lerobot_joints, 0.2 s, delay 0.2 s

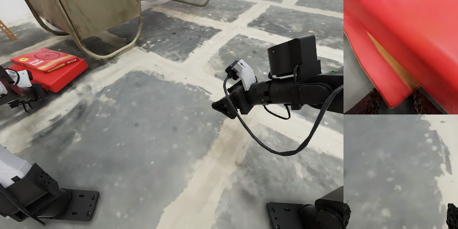R joints 24 76 43 -12 -20 -17, 304 -131 127, 47 58 -67, 76 -65 -2, 93. L joints 42 124 66 19 11 9, 420 662 13, 70 36 -62, 46 -89 0, 35. Camera -17 7 462, 60 6 -80, 6 -100 -3
{"right_j1.pos": 24.5, "right_j2.pos": 75.7, "right_j3.pos": 42.6, "right_j4.pos": -11.6, "right_j5.pos": -19.8, "right_j6.pos": -16.9, "right_grip.pos": 99, "left_j1.pos": 41.8, "left_j2.pos": 123.7, "left_j3.pos": 66.0, "left_j4.pos": 18.8, "left_j5.pos": 10.7, "left_j6.pos": 9.3, "left_grip.pos": 37}

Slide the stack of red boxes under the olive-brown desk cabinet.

{"right_j1.pos": 24.5, "right_j2.pos": 75.7, "right_j3.pos": 42.6, "right_j4.pos": -11.6, "right_j5.pos": -19.8, "right_j6.pos": -16.9, "right_grip.pos": 100, "left_j1.pos": 42.8, "left_j2.pos": 126.6, "left_j3.pos": 70.8, "left_j4.pos": 17.0, "left_j5.pos": 13.5, "left_j6.pos": 10.9, "left_grip.pos": 37}
